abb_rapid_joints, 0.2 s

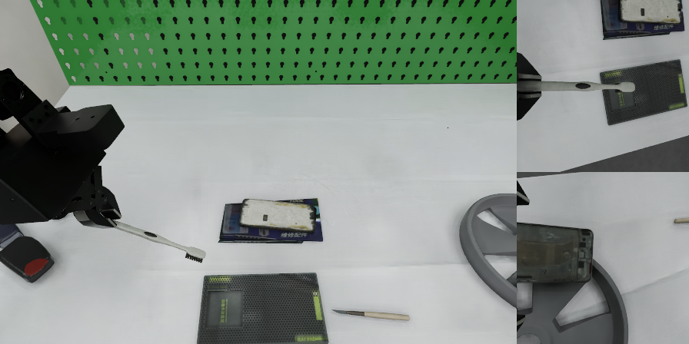R joints -24 -82 56 -74 -25 -11 60, 344 -519 96, 11 41 -91, 96 -28 0, 96. L joints -42 65 -50 -113 5 31 -80, 412 240 207, -6 -33 -94, -98 18 0, 10. Camera 131 26 580, 70 -2 -71, -2 -100 1
T_ROB_R: MoveAbsJ [-24.2,-82.2,55.9,-73.8,-24.8,-11.4,59.8], vmax, fine, tool0;
T_ROB_R: g_MoveTo 95.8;
T_ROB_L: MoveAbsJ [-42.0,65.4,-49.6,-112.7,4.6,31.5,-80.3], vmax, fine, tool0;
T_ROB_L: g_MoveTo 9.7;

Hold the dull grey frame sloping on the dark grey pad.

T_ROB_R: MoveAbsJ [-23.7,-82.0,56.4,-74.6,-24.8,-10.7,58.2], vmax, fine, tool0;
T_ROB_R: g_MoveTo 89.9;
T_ROB_L: g_MoveTo 2.9;
